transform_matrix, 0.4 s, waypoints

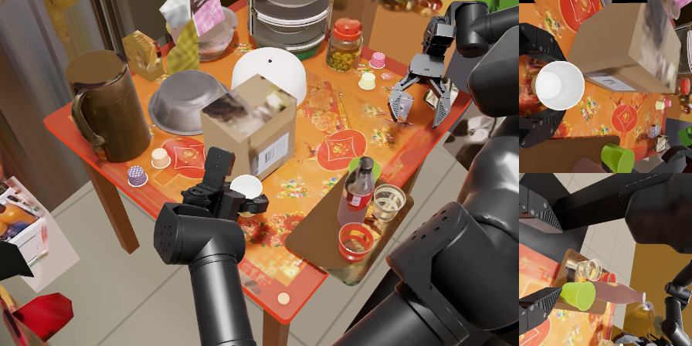R 252 -261 139, -37 79 -49, 90 43 0, 87. L 452 138 92, 18 -71 -68, -97 -25 0, 71. Camera 37 586 921, 40 -48 -78, -76 -65 0
right matrix: -0.205 0.905 -0.373 0.252 0.446 0.425 0.788 -0.261 0.871 -0.005 -0.490 0.139; gripper: 0.087
left matrix: 0.172 -0.968 0.181 0.452 -0.661 -0.249 -0.708 0.138 0.731 0.003 -0.683 0.092; gripper: 0.071

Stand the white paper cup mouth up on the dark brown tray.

right matrix: -0.205 0.905 -0.373 0.252 0.445 0.426 0.788 -0.261 0.872 -0.005 -0.490 0.139
left matrix: 0.064 -0.996 0.069 0.403 -0.675 -0.094 -0.731 0.121 0.735 0.000 -0.678 0.094; gripper: 0.069
